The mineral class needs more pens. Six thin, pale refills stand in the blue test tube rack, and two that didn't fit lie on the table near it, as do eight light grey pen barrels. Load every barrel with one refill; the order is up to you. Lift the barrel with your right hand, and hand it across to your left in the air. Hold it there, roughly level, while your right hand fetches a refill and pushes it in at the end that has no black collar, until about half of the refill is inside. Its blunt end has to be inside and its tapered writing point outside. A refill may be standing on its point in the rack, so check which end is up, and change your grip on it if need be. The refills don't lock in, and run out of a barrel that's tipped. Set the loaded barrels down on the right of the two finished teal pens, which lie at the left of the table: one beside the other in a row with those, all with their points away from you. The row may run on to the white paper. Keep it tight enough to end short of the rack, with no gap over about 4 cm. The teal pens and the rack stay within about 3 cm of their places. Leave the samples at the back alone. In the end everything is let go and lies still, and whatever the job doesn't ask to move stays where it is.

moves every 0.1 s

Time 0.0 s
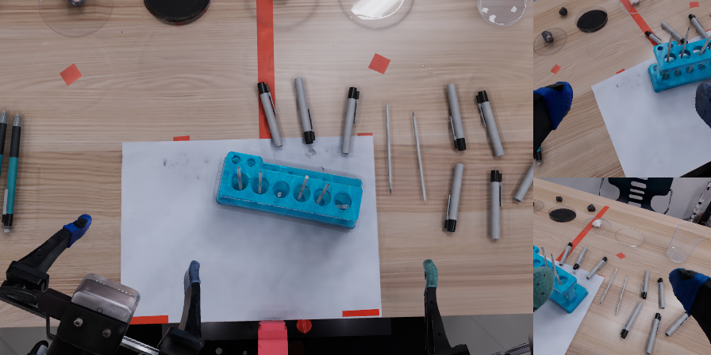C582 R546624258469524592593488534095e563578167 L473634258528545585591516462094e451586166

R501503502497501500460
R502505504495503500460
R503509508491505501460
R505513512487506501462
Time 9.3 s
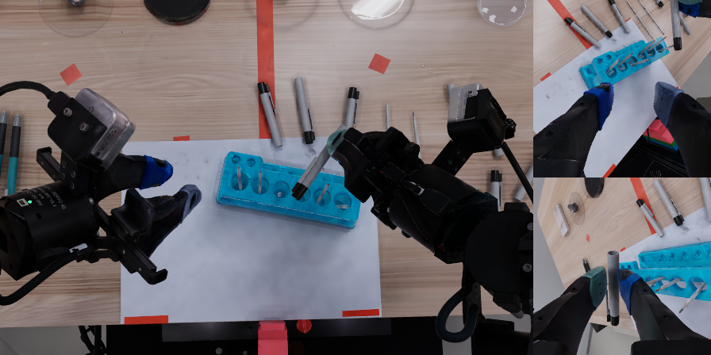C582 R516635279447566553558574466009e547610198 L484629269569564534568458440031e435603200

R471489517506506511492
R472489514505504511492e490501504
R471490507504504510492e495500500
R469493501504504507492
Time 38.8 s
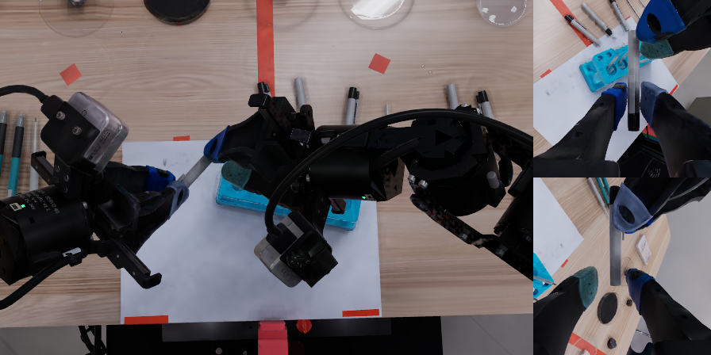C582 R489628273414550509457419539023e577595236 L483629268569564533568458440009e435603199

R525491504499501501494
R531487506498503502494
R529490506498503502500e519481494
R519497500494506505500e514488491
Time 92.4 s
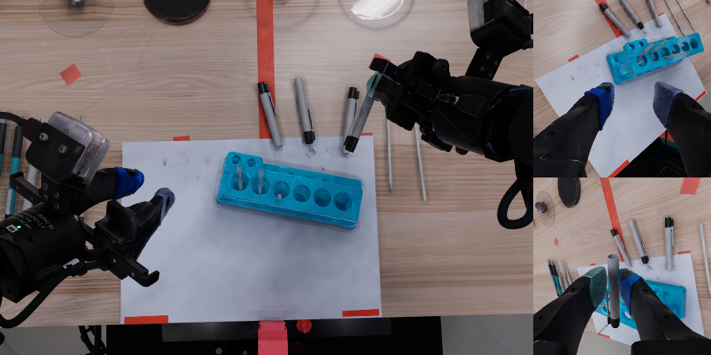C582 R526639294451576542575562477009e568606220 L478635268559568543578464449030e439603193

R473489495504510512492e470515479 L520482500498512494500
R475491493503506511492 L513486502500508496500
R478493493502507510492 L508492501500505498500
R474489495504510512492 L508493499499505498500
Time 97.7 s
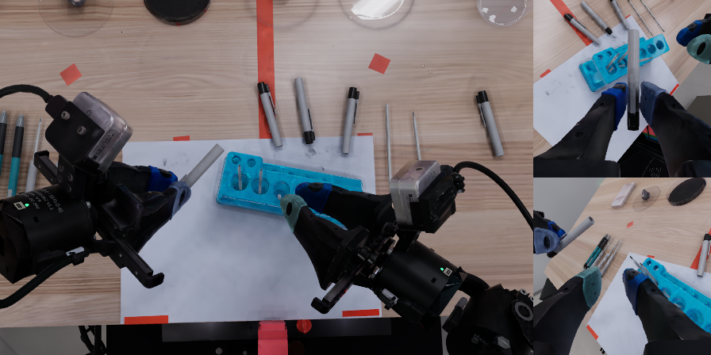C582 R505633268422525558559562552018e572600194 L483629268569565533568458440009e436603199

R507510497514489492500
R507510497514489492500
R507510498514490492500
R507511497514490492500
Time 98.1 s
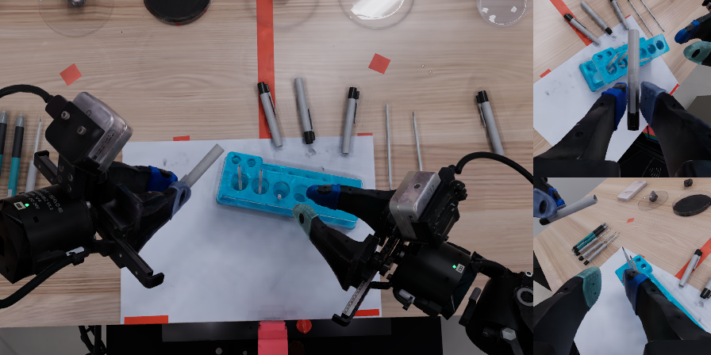C582 R508637267416522549554538575018e575599199 L483629268569565533568458440009e436603199

R507511497513490492500e514495517
R507512498513490491500e515495520
R506514498514489491500
R504515499514490492500
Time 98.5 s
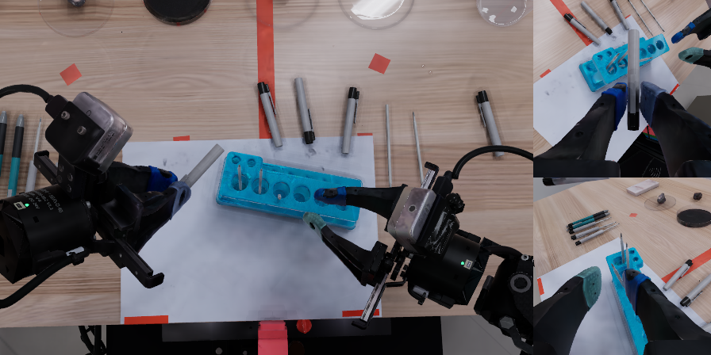C582 R510641266411522541544515588018e579599206 L483629268569565533568458440009e436603199

R503516499512492493500
R502512500508495495500e504500514
R501510500506496496500e504499514
R502509499506495496500
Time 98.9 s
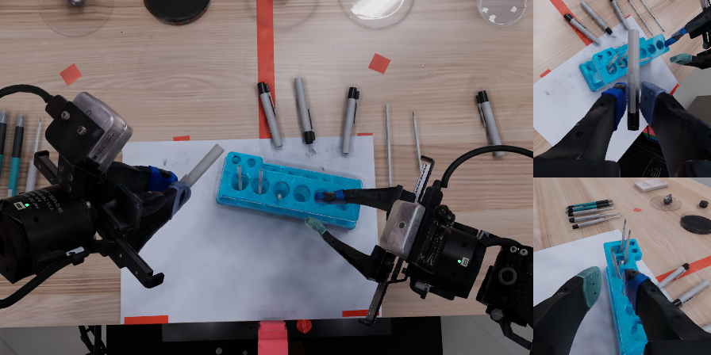C582 R510645265409523536537500593018e579599210 L483629268569565533568458440009e436603199

R502509501505495496500
R502509501505496497500
R501505501503498498500
R500506499503498498500
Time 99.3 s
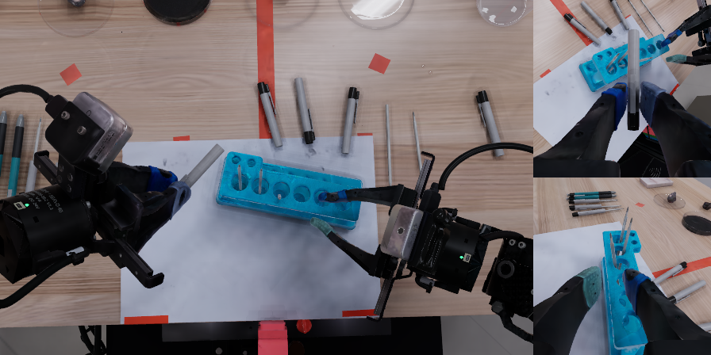C582 R511648265409524533532493594018e579599213 L483629268569565533568458440009e436603199

R499506500505497498500
R500505500503498498500
Re502499505
hold
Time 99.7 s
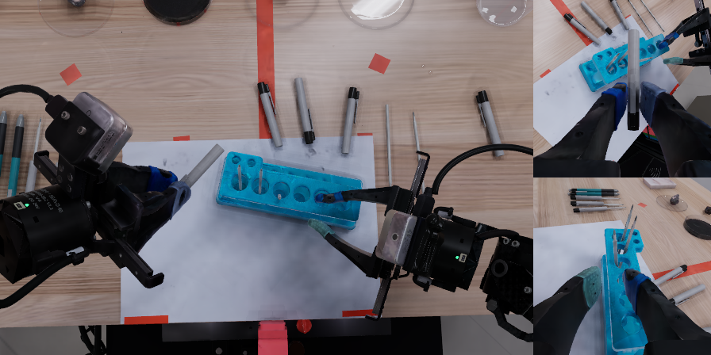C582 R511649265408525531529488595018e579600214 L483629268569565533568458440009e436603199

hold
hold
hold
R496501502
R491502505501500500500
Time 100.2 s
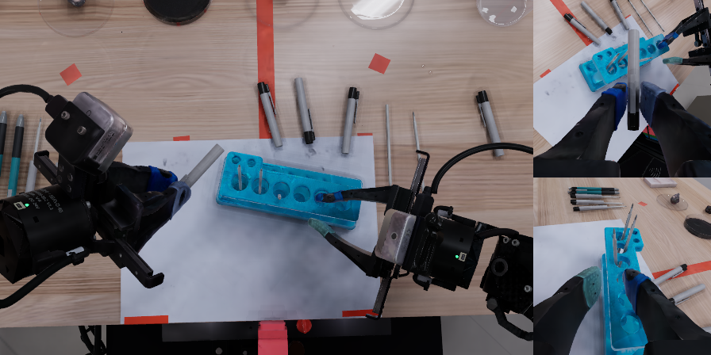C582 R510650266408525531529488595018e578600215 L483629268569565533568458440009e436603199

R484503507502500500500
R480504508502500499500
R482504507
R487503505
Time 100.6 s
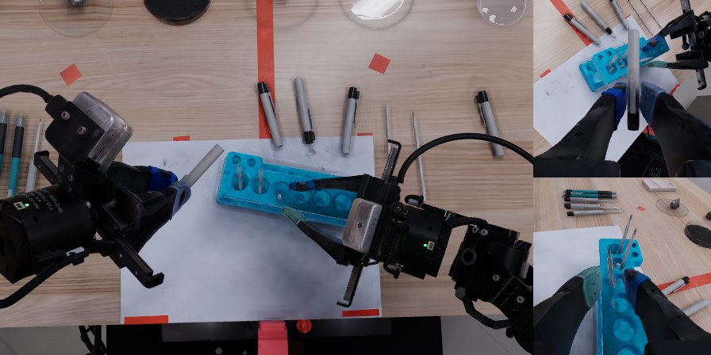C582 R504651268409525532529486595018e574603217 L483629268569565533568458440009e436603199

R493503502500500500482
R497501501500500500482
R499501500500500500495
R499501500
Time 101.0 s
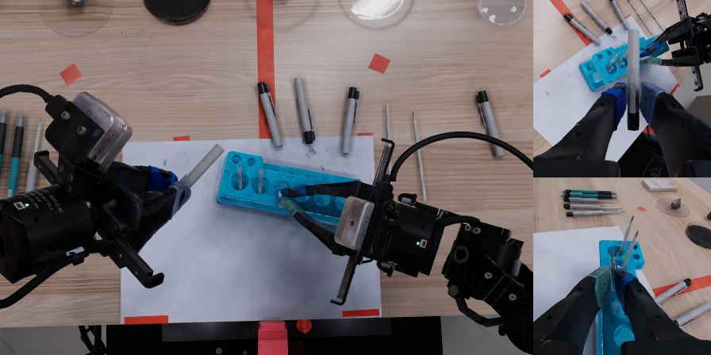C582 R503651269409525532530486595002e573603217 L483629268569565533568458440009e436603199

R498491499
R498482498
R499468494
R499460491
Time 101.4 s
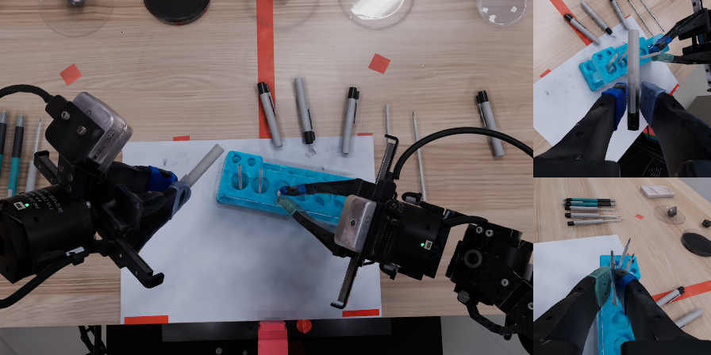C582 R502643268409526533530486594002e577601215 L483629268569565533568458440009e436603199

R497458492
R497462493499499501499
R500477500492503503499
R501489507486505505499
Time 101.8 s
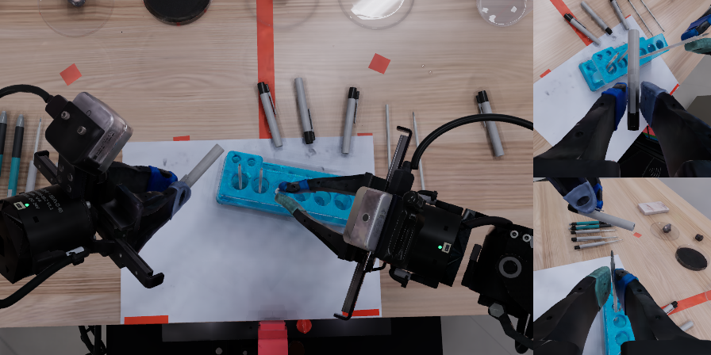C582 R502630268409525533533494594002e582596212 L483629268569565533568458440009e436603199

R502498510483506505499
R502497513483507506499
R503496514484508506499e502499509
R503497514484507506499e503498510
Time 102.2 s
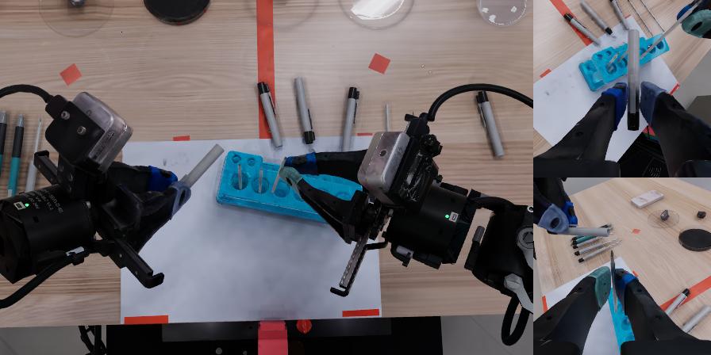C582 R503629273411526537543521588002e582597214 L483629268569565533568458440009e436603199

R503499512483506505499
R503498514483507505499
R503498514483507505498
R503497515484508505499
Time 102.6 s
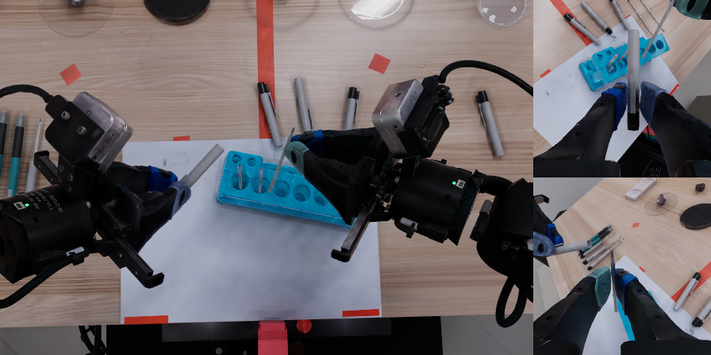C582 R504628278413530538549546574002e581597217 L483629268569565533568458440009e436603199

R503498515484508505498
R503498514483507506499
R503499514483507506499
R503499514483508505498
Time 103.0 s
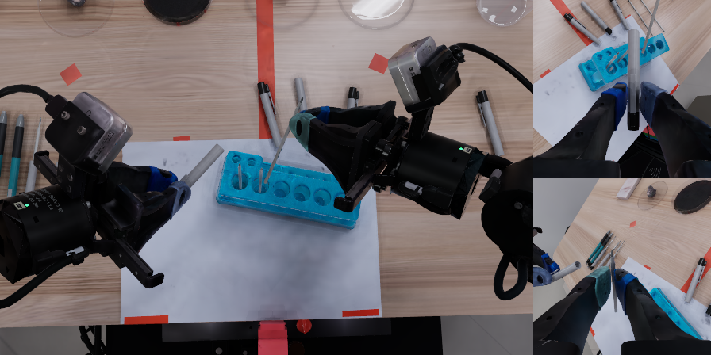C582 R505628284415534540552566554002e580598219 L483629268569565533568458440009e436603199

R502500513483508505499
R502500512484507506499
R502500512484507506499e483513499
R503501512483508506499e478517497
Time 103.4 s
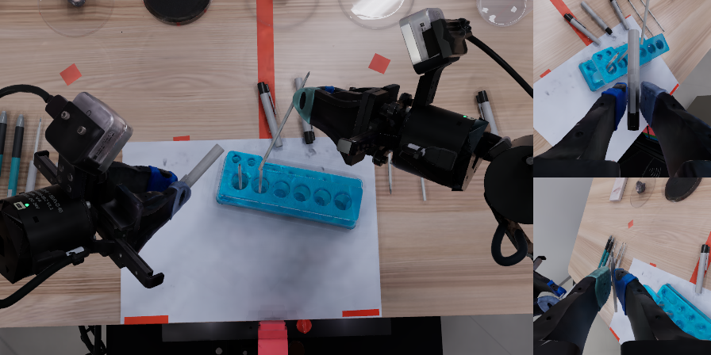C582 R506628288417538540552579534002e577601221 L483629268569565533568458440009e436603199

R502501511482509507499
R503503510482508506499
R502501511483508507499
R502501512483508507499
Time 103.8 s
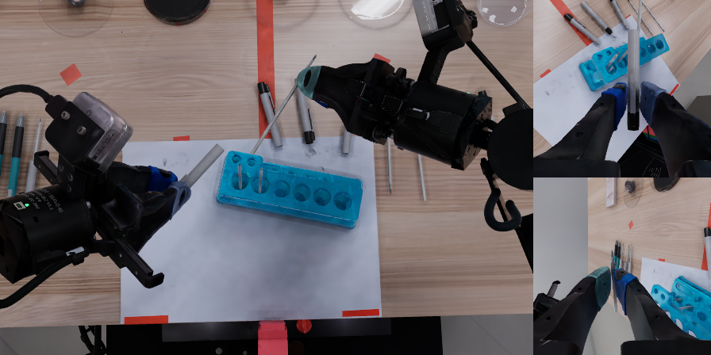C582 R507630293418542539547588502002e567606221 L483629268569565533568458440009e436603199

R502500512482508507499
R503499513483508506499
R501499511484507506498
R499499508485507506499
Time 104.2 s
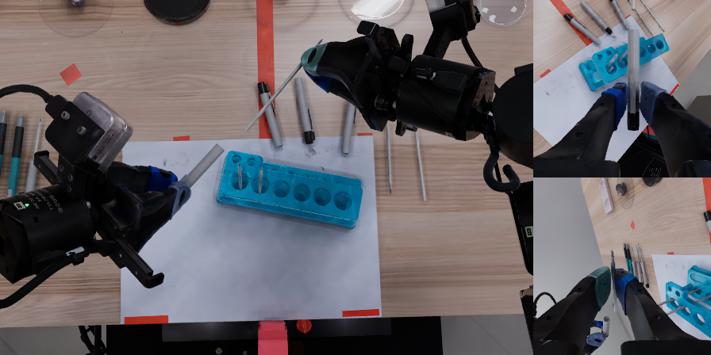C582 R508630297419546537539588474002e561609224 L483629268569565533568458440009e436603199

R496499502491504504499e481505501
R495499497498501502498e482506496
R494499495
R494501493
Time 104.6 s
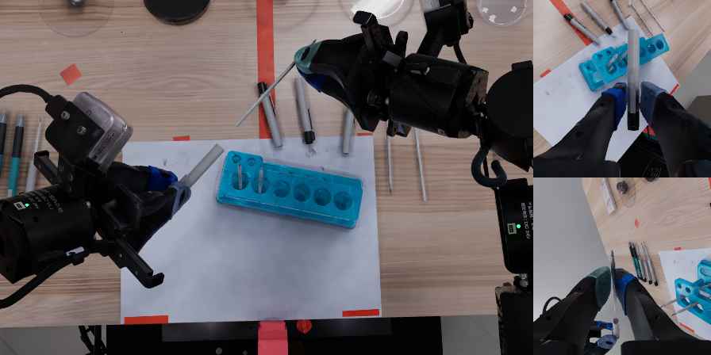C582 R506630297419546537536588470002e556610224 L483629268569565533568458440009e436603199

R494501493
R495501494e483504494
R497501496e484503496
R498499498
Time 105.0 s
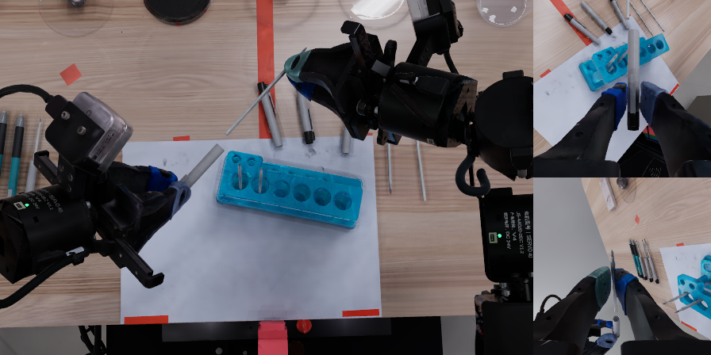C582 R504630295419546537536588469002e551611222 L483629268569565533568458440009e436603199

hold
hold
hold
hold
hold
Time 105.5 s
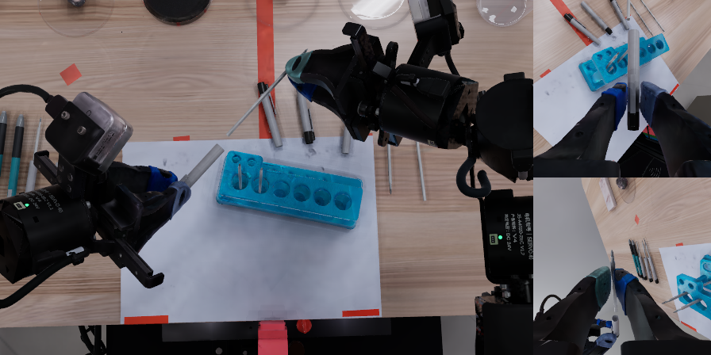C582 R504630295419546537536588469002e551611222 L483629268569565533568458440009e436603199

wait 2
R500498498
R501497497
R500498497
R500500498e490501498
